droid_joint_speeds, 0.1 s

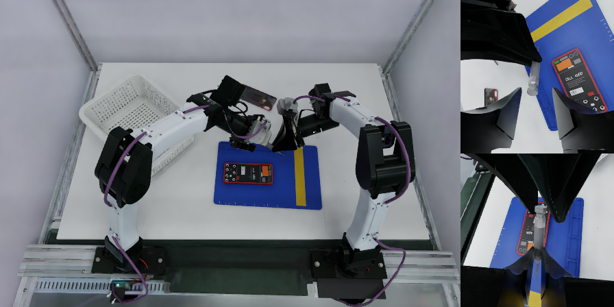R joints 10 113 81 -57 -67 -77, 325 -104 114, -16 91 -38, 97 8 -21, 14. L joints -38 111 90 -35 42 74, 327 -54 141, -10 -78 -62, -85 39 -36, 53. Camera -157 15 946, 48 1 -88, 2 -100 -1

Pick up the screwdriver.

[0.00, 0.00, 0.00, 0.00, 0.00, 0.00, 1.00, -0.02, 0.06, 0.09, -0.10, 0.03, 0.06, 0.43]
